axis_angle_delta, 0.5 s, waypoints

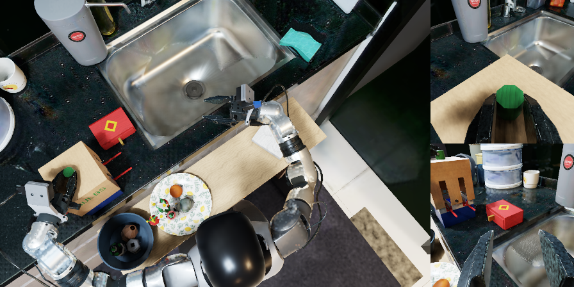R 378 -62 164, 37 93 6, 93 -37 -1, 44. L 303 315 217, 85 -44 -29, -45 -89 2, 24. Camera 4 45 1070, 29 -10 -95, -33 -95 0

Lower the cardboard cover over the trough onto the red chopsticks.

right position: 0.0 0.0 0.0; gripper: 4.4
left position: 0.0 -0.1 -1.4; rotation: 0.51 -0.86 0.03 0.4; gripper: 0.0
